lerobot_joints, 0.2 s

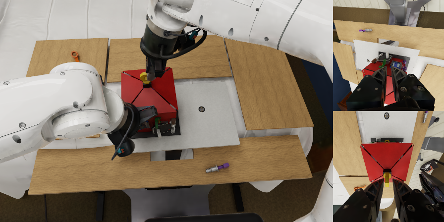R joints 44 -84 -39 -73 -100 -38 -65, 427 72 282, -2 26 -96, -100 -4 1, 20. L joints -65 -36 48 -135 -19 -13 -54, 302 98 223, 21 -26 -94, -16 94 -29, 9. Camera 89 34 735, 44 -2 -90, -4 -100 0
{"right_j1.pos": 44.4, "right_j2.pos": -83.7, "right_j3.pos": -38.5, "right_j4.pos": -72.9, "right_j5.pos": -100.1, "right_j6.pos": -37.8, "right_j7.pos": -65.2, "right_grip.pos": 25, "left_j1.pos": -65.1, "left_j2.pos": -36.4, "left_j3.pos": 48.1, "left_j4.pos": -134.8, "left_j5.pos": -19.2, "left_j6.pos": -12.6, "left_j7.pos": -53.6, "left_grip.pos": 11}

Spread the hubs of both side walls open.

{"right_j1.pos": 46.5, "right_j2.pos": -76.4, "right_j3.pos": -38.9, "right_j4.pos": -75.2, "right_j5.pos": -100.2, "right_j6.pos": -34.6, "right_j7.pos": -67.1, "right_grip.pos": 32, "left_j1.pos": -71.9, "left_j2.pos": -31.2, "left_j3.pos": 48.0, "left_j4.pos": -130.2, "left_j5.pos": -34.1, "left_j6.pos": -12.1, "left_j7.pos": -63.5, "left_grip.pos": 18}
